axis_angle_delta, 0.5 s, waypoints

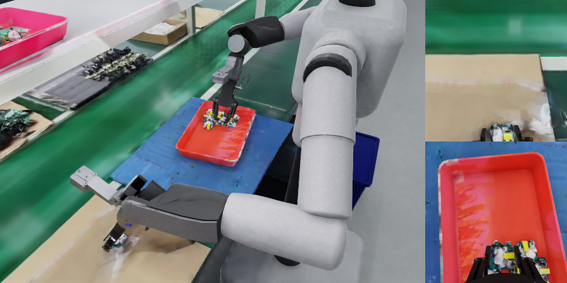R 341 -37 70, -2 49 -87, 100 4 0, 36. L 381 500 24, 50 2 -86, 3 -100 0, 46. Camera -49 784 715, 36 -68 -64, -89 -46 0

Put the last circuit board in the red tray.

right position: 0.3 0.0 -3.5; rotation: 0.71 0.70 0.09 0.6; gripper: 2.6
left position: -0.1 -0.3 0.6; rotation: 0.16 -0.60 -0.78 0.8; gripper: 2.6
